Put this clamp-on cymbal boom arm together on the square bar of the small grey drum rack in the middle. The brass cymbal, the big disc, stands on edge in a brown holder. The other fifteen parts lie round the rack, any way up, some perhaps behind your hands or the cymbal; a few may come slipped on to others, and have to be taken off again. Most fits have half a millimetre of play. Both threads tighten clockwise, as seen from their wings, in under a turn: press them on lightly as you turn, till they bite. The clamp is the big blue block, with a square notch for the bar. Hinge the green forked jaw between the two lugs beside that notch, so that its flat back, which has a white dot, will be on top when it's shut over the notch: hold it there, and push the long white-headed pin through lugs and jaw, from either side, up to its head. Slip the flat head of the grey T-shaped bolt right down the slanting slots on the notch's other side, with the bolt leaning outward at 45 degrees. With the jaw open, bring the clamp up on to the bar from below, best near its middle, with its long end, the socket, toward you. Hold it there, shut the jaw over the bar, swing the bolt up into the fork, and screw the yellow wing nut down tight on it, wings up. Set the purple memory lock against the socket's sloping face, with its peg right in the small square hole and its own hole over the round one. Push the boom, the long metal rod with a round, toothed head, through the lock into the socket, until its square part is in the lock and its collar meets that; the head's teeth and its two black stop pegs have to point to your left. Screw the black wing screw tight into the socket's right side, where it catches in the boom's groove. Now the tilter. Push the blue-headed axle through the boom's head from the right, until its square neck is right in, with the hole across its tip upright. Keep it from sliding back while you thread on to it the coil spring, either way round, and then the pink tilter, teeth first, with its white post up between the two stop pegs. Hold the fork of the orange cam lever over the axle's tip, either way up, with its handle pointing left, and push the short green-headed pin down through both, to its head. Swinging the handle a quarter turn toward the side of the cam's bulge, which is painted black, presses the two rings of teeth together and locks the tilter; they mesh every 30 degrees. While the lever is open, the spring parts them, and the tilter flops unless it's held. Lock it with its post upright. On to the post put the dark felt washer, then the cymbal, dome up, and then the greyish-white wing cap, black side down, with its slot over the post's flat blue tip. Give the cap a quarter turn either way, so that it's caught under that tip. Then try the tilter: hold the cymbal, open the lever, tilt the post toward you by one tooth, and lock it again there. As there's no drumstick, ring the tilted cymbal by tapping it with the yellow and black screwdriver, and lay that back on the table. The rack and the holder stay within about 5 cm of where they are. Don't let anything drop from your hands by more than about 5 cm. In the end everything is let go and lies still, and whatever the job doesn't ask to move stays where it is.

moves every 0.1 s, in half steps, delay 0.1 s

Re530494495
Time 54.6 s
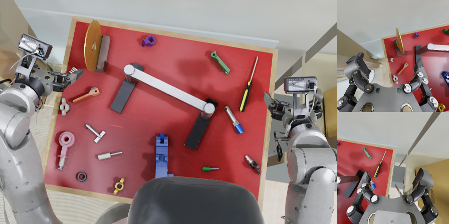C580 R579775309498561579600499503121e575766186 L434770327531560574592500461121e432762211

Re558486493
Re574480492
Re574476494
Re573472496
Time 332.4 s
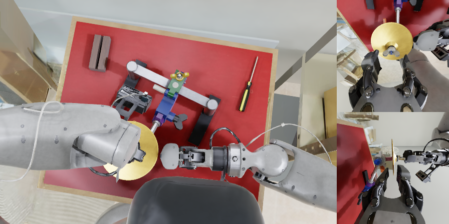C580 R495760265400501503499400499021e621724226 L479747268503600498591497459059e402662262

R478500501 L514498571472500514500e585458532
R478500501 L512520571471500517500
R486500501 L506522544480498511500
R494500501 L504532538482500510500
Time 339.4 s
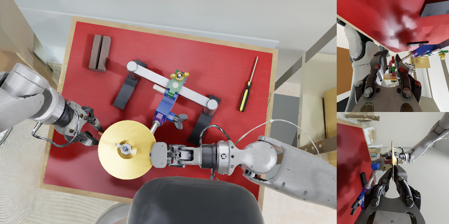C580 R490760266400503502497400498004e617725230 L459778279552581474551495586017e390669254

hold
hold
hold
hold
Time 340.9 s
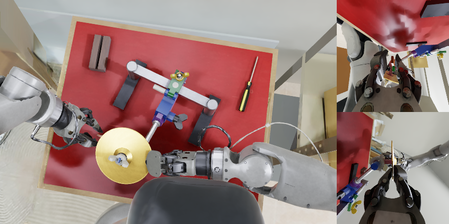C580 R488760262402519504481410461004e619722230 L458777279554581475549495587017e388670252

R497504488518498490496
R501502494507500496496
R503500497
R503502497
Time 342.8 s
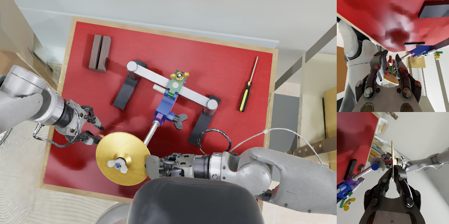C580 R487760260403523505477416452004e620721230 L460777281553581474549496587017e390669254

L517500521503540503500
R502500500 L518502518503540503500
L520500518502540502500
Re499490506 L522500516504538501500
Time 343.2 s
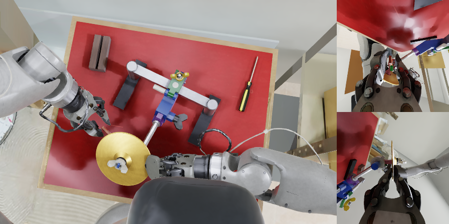C580 R487760260403523505477416452004e620720230 L463776285543582462571495570017e401668264

Re500490508 L522500516504538501500e566492539
R502500500 L523498511502540502500e568494536
L521500512502540502500
L527500510504538501500
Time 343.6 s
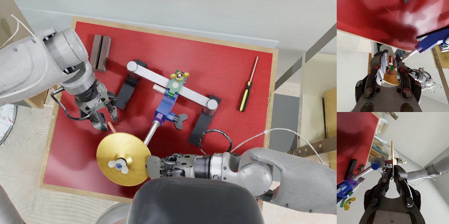C580 R488760260403523505477416452004e620719231 L467776287531583453588494547017e414668272

L526498508504538501500
R502500502 L528498504502540502500
L528498504502540502500
L529498502502540502500
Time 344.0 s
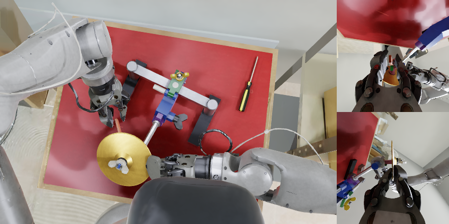C580 R488760260403523505477416451004e620719231 L472775289516584448598494521017e425668276

L529498500502540500500e548510512
L528498498502540500500e545510508
R502502500 L530498497502538500500
L522500497502522500500
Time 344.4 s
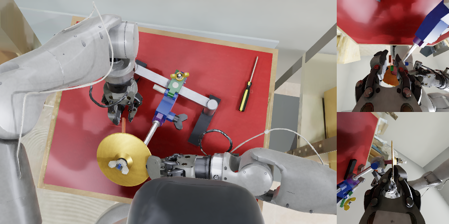C580 R488760260403523505477415452004e620719231 L476775289501585447600495493017e435670278

Re500490508 L518500496502520500500
Re498490509 L515500495502524500500
L519498494502526500500
L511498495500514500500
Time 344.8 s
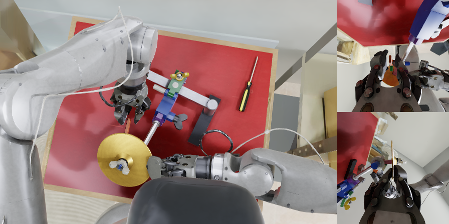C580 R488760260403523505477415452004e620718231 L479775288492585448597495477017e441670279

L511498495500514502500
L511498495502520502500
L517498492502522500500
L513498495502520500500
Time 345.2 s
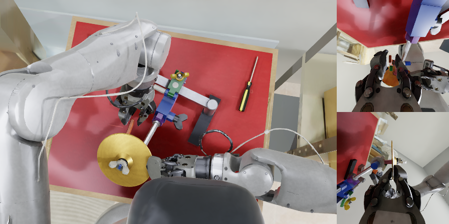C580 R488760260403523505477416452004e620718231 L481775287486586450594496465017e446669279

L507498496500512500500
L503498497
hold
hold
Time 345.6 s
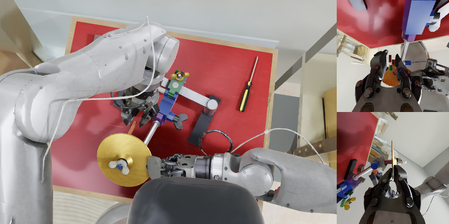C580 R488760260403523505477416451004e620718231 L482775286483586452591496459017e448669278

R500500502500500498516
R500500502500500498516
R500498498500498500513
R499496496
R499496496
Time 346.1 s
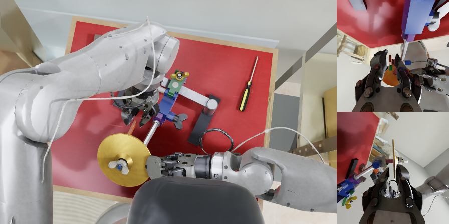C580 R488761261403524506476416452018e620717231 L482775286482586452591496459017e448669278

R497496497
R497496497
R497496495
R499494494
R499494494
R497496495
R499496494
R499496494
R499496496
R499496496
R499496494
R499496494
R499496496
R499496496
R499496494
R521490495500500502511 L501496522502494500500
R544486494498500502511 L499492543502488500500
R552494505492510510507 L477486542502474500500
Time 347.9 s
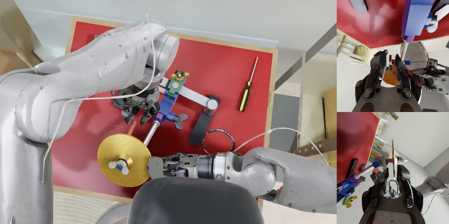C580 R491760260403524505477415452025e621717230 L483774289484586452592495461017e447669278

R551504515484520518500 L457484526502464500500
R541518519478524521500 L443478521502458500500
R533522521476526522500 L447476518502458500500
R527522521476524522500 L447478520504460499500
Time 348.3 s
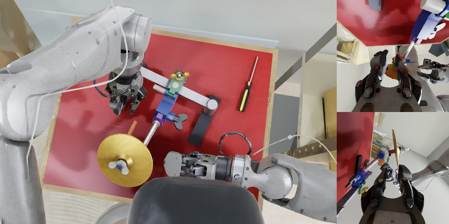C580 R500761264402512517482408465029e625717222 L475770294496587450599496485017e438667278

R527520519478524521500 L447478520504460499500
R527520519478524519500 L445476518502460498500
R526520517476524522500 L445476518502460498500
R527520519478524521500 L445478518502460500500
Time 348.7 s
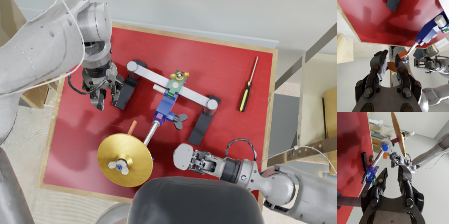C580 R505764269406502533492402482029e625721219 L465766298511587453599495513017e425664274

R526522517478524521500 L447478518504460499500
R524518517479524523500 L468486511502476500500
R522518516478524521500 L489494505500492500500
R522516516478524521500
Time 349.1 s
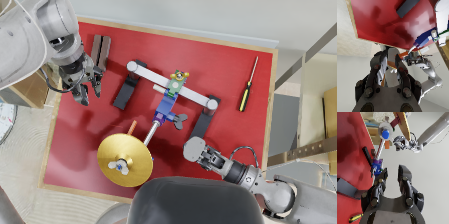C580 R512769274414494550505400498029e624725216 L457763301520588458594494533017e415662270

R522514518479522523500
R523514519479524523500
R523512519481524523500e490530475
R522512518481524523500e492530471
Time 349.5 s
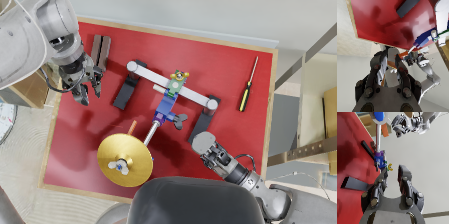C580 R517772279425491566521403511029e623729215 L457763301520588458594494533017e415662270

R527514519479526523500
R525512519479524523500
R523510519481524523500
R523510519481524523500e488528474
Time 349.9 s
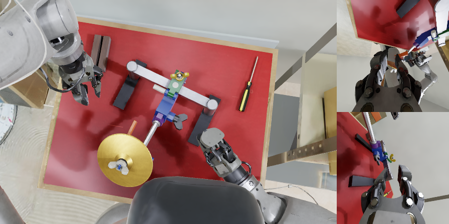C580 R523776283440492580539410520029e621734211 L457763301521588457594494534017e415662270

R522510518481524523500e487530468
R525510519481526523500
R523508519479526523500
R521508520481526525500
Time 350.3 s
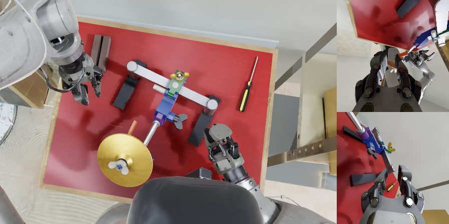C580 R529780287456498590555420525029e619739207 L457763301521588457594494534017e415662270

R523506519481526525500e482528467
R523508519481524523500e483530459
R527508521481526525500
R525510521481526523500
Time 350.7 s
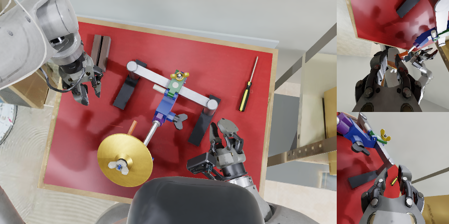C580 R534783291473507596571434524029e616743203 L457763301521588457594494534017e415662270

R524508523481526523500
R522506524481526525500e475530471
R522504524483526524500e469534464
R527510521481528525500
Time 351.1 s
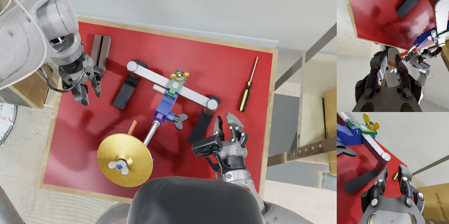C580 R539787296489518598584449519029e612747200 L457763301521588457594494534017e415662270

R526512523481526523500
R525506527482526522500e465528483
R525506527482528522500e458532479
R526510525481528525500
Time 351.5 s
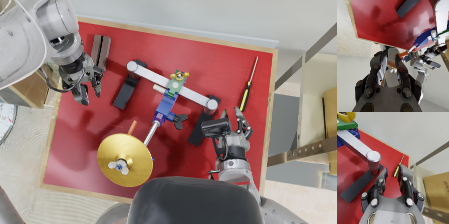C580 R545791300503533595593464509029e606752197 L457763301521588457594494534017e415662270

R524510525481526525500
R529508528482528522500e454528496
R527506531482528520500e443534494
R526512527481530523500
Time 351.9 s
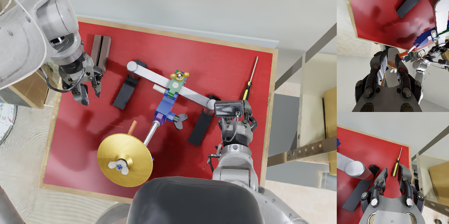C580 R550794305514548587598480496029e599757197 L457763301521588457594494534017e415662270

R527512529482528522500
R525508531484526522500
R525506529486524520500e443522509
R517502523491518514500e438524497
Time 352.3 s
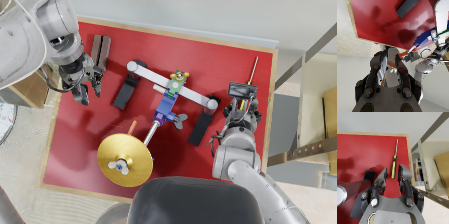C580 R555798309520562576598492480029e591761200 L457763301521588457594494534017e415662270

R510510510492514512500
R508512506494510508500
R510510508497508505500e459512493
R508506508497508505500e450514487 Le508492500
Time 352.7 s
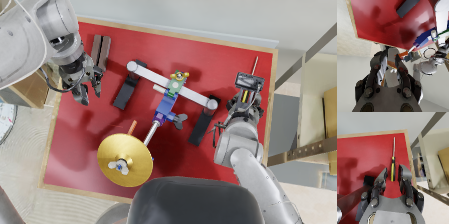C580 R557800312522568570596497473029e583764200 L457763301521588457594494534017e415661270

R507512503495508507500 Le508492500
R507510505497508507500
R509508504499506504500e466506495
R505500505e470506494
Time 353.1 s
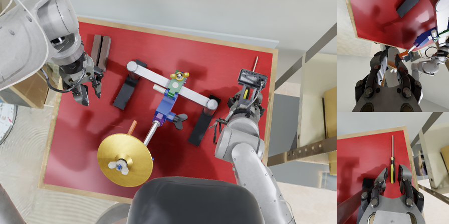C580 R558803313522570568595499470029e577766199 L457763301521588457594494534017e416661270

hold
R504498501
R504498501
R504498501
R504496501
R504496501
R504496501
R504496501
R504496501
R504496501
R502496502
